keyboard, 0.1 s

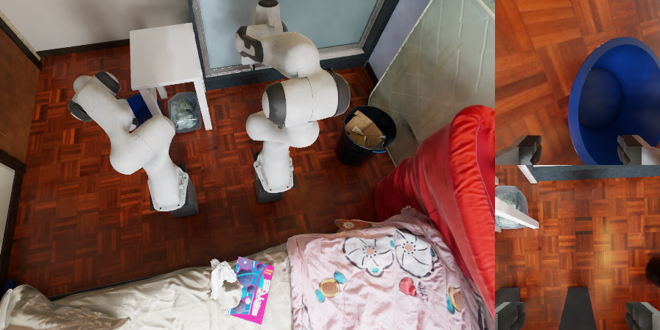R 70 892 892, 0 100 -3, 99 1 16, 78. L -743 1413 958, 8 90 43, 16 -44 88, 60. Camera 1188, 0 90 43, 100 0 0

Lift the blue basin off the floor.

-
